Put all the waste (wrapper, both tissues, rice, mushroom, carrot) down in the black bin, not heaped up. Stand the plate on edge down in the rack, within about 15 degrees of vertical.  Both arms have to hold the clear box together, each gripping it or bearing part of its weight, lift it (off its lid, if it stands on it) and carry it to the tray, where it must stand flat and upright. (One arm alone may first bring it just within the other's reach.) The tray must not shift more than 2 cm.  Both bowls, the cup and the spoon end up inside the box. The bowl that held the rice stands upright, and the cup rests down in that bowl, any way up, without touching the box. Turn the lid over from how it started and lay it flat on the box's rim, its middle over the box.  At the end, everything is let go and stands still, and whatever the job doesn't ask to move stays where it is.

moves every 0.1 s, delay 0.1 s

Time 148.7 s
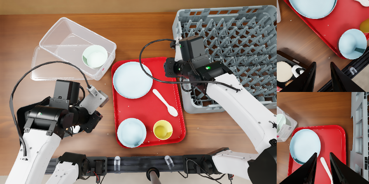C572 R528667327468582548595530513027 L467665280533593518576486437030

R490514511489500504500 L531498493500502494500
R490515509489500504500 L529506494497502495500
R490516509488500504500 L532513496497503495500
R489520509487500504500 L535518494495505495500
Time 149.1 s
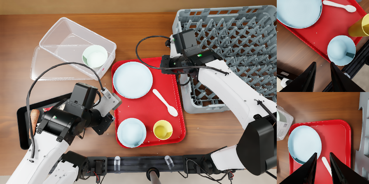C572 R525673328467587536594532509027 L479666279540590517571482432030

R492518507489500504500 L526516493494503497500
R491516502493499503500 L513514497496500498500
R491514500495499503500 L505512502498498499500
R491515497495499502500 L501512503498497499500
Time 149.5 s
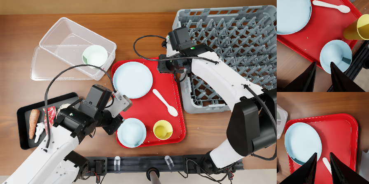C572 R523679328466590527594533507027 L485672279543589513568478430030

R490515496496498502500 L500510504498497500500
R491514496496499502500 L499508503
R491513495496498501500 L499506504
R491515493495498501500 L498505504
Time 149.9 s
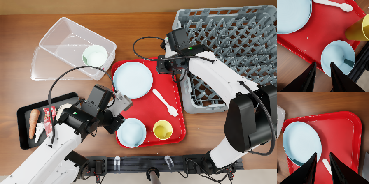C572 R522682328466591525594534506027 L485675279542590513569477431030

R492515493496498501500 L499505504
R492514493496499501500 L499506504500498499500
R493513493496499501500 L499504503
R494513492496499501500 L499502501
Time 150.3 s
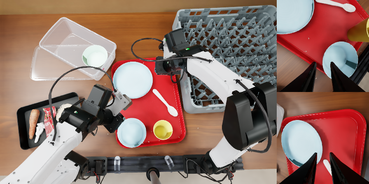C572 R521684328465591523594534507027 L484677280543589513570477432030

R494511492496499501500
R495510492496499501500
R495510492496499501500
R496510492496499501500
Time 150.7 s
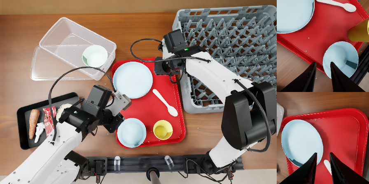C572 R521684328465591523594534507027 L484677280543589513570477432030

R496510492496499501500
R496510493496499501500
R496510493496499501500
R497510493496499500500
R497510493496499500500
R497510493496499500500
R497510493497499500500
R497509493497499500500
R497508494497499501500
R498507495
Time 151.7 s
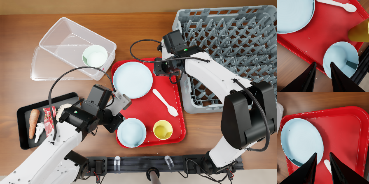C572 R520685327465591522594534507027 L484677281543589513570477432030

R498507495
R498507495
R499507495
R499507495
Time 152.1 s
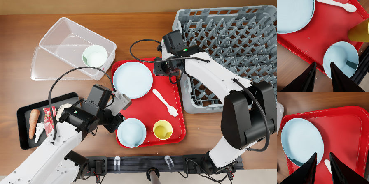C572 R520685326465591522594535507027 L484677281543589513570477432030

R499506496
R499505497
R499504497
R499503498
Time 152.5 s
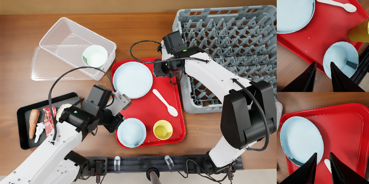C572 R520686326464591521593535507027 L484677281543589513570477432030

R499502499
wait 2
R495511499 L505512495500502500500
R491520499 L509521491500503501500
R492521496 L508523487498504502500
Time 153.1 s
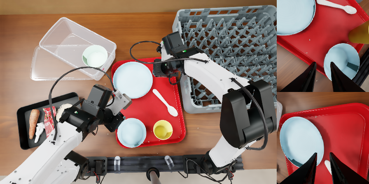C572 R518688326463590522593536508027 L486679281544588515569477432030

R494520495 L505522488498503502500
R495516498 L503520493
R495515500 L502520492
R497511498 L500514493499500503500
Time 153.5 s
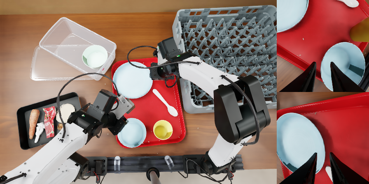C572 R516695325463591520593536508027 L488686279545588513568476431030

R498509499 L500511494
R498507500 L500510496
R498508500 L500512496
R499509499 L499511496
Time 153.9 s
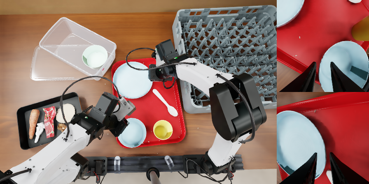C572 R515697325463591520593536508027 L488689278545589512568475431030

R500506500 L496508498500500503500
R501503500 L494505501500498502500
R502501501 L493503503500497502500
L494502503
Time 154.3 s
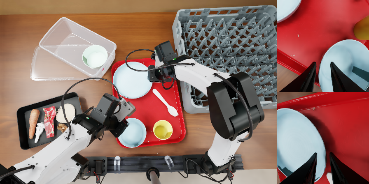C572 R514698325463591519593536508027 L488690278544589512569475432030

L496502501
L497502500
L497502500
L497502500
L497502500
L497502500
L497502500
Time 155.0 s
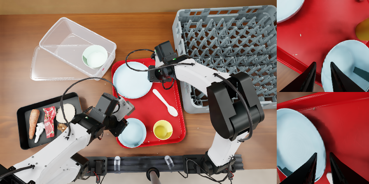C572 R515698325463591520593536507027 L487690278544589513570476433030

L498502500
hold
hold
L499500500500501501480
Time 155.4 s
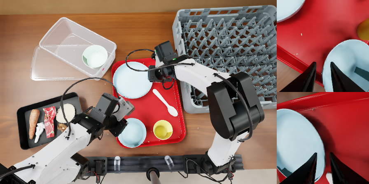C572 R515699325464591520593536507027 L487691278543589513570476433030

L500500500500501500480
L500500500501501500490
hold
hold
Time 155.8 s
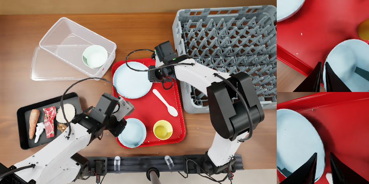C572 R515699325464591520593536507027 L487691278543590513570476433010

hold
R499500499500500500482
R499500500500500500482
R500500500500500500491
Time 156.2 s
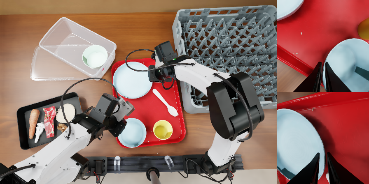C572 R515699325464591520593535507008 L486691278542590513570476433010

hold
hold
hold
hold
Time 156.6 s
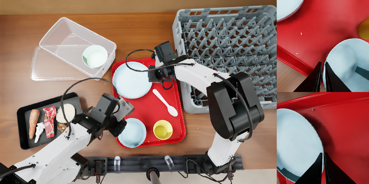C572 R515699325464591520593535507006 L487691278543590513570477432010

R500500500500500500494 L500499500500500500490
R500500500500500500494 L500499500500500500490
L500500500500500500495
L500499500499500500495
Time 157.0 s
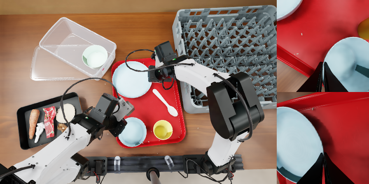C572 R515699325464591520593535507004 L486691278542590513570477432005

L501499499499500500495
L501499500
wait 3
L504485502501498498495
L507470504504496497495
L512456510507495495495
L514458514508495495495
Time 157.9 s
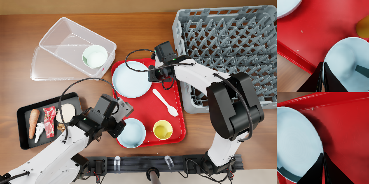C572 R515699325464591520593535507004 L487685278543589516571478433005

L506461517504488496495
L497463519500480498495
L497470517501482497495
L494473524501480498495
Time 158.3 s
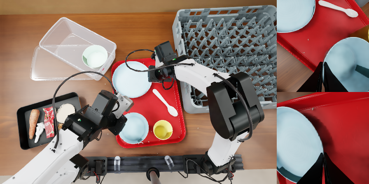C572 R515699325464591520593535507004 L487675281542588524578478441005

L487478526498476499495
L484477533497472500495
L484478534497470500495
L483478534498470499495
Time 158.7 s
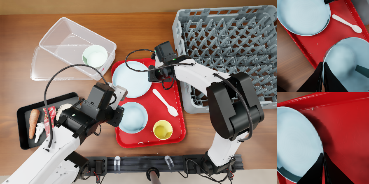C572 R515699325464591520593535507004 L483669288535589530590478462005

L481478534499469499495
L480478535500469499495
L479479535500468499495
L478481535500468499495
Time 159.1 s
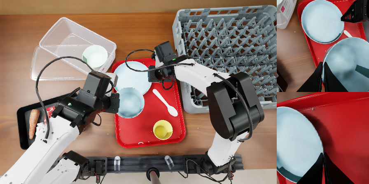C572 R515699325464591520593535507004 L477664297526589538597477489005

L477482535500468499495
R501484502502501499497 L478484531500472500495
R502470504505501499497 L480486526500475500495
R502455507508501499497 L482487523501478500495
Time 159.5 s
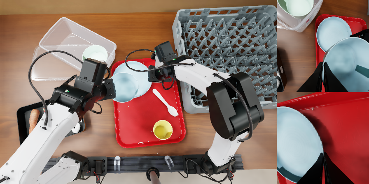C572 R515698324465592519594535506004 L471660305515590542596477515005

R500451510511501499497 L486489519501482499495
R504444511513501497497 L486490519501483500495
R510440507512501493497 L485490520501482500495
R516437506512502490497 L483489522501481500495
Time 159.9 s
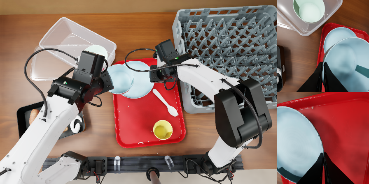C572 R519691321472594520596527506004 L468658310508590544593477530005

R512443511513501492497 L485490519501484500495
R516445510514501491497 L484490519501483500495
R521447504513501489497 L483490520501482500495
R526444501512501487497 L481489523502480500495
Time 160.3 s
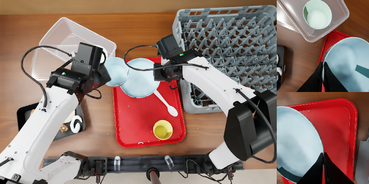C572 R526681319485596524599514505004 L464656315502590544587477544005

R517450507513500491497 L485491517502484500495
R518450509513500490497 L484491517501483500495
R523451503511500487497 L481491519501482500495
R527449501511500486497 L479491523502480500495
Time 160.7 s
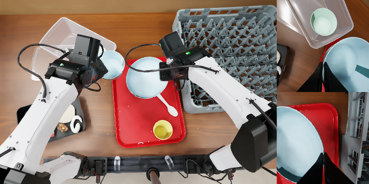C572 R534673317499596527600500504004 L460654319495590544580477556005

R530444505513500486497 L478491522501479501495
R533444506513501485497 L479491521501479501495
R536445506513502484497 L478491522502479501495
R527456507512501489497 L483493517502484501495
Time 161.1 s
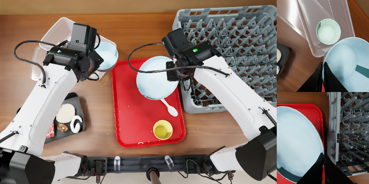C572 R543663316514594530599484504004 L455653325488590541568477570005

R530456507511502489497 L482494516502484501495
R535454505509503487497 L481494517501483501495
R541449504509504485497 L478493520501480501495
R533454506510503488497 L482494516502484501495
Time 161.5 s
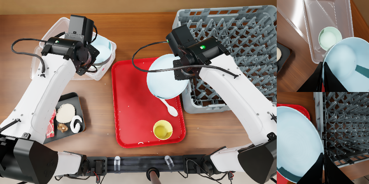C572 R552656315527591531596470502004 L451652329482590539558478579005

R534454505510502487497 L480494516502483501495
R537452503509502484497 L478493517502481501495
R538451503508502483497 L476494520502479501495
R542450506507502480497 L474495521502477501495
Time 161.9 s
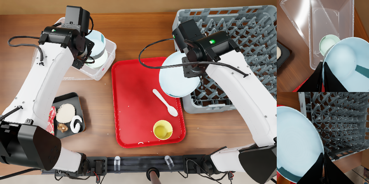C572 R562648315541585532590457500004 L446650333476590536545478587005

R545452508505501478497 L472495522502476501495
R539460509504501481497 L475495519502479502495
R538462509503501480497 L475497518502479502495
R539462509502501479497 L475497517502479502495
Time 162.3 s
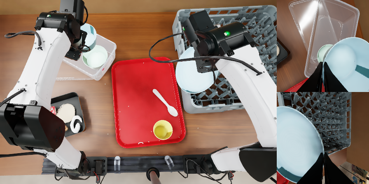C572 R573638317555577533582442498004 L440650339470591530527478594005

R540459508502501478497 L474497518502479502495
R542457510502502477497 L473499517502478502495
R543457512502502477497 L473499518502478502495
R542459513501502477497 L474500517502479502495
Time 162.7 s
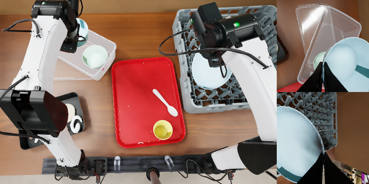C572 R584630320569565532570428497004 L434649344465591523509479597005

R540467520500502475497 L471503518502477502495
R536474528500502474497 L470506518502476502495
R530481524499502477497 L474507516502479503495
R516490515497500482497 L480512513503485503495
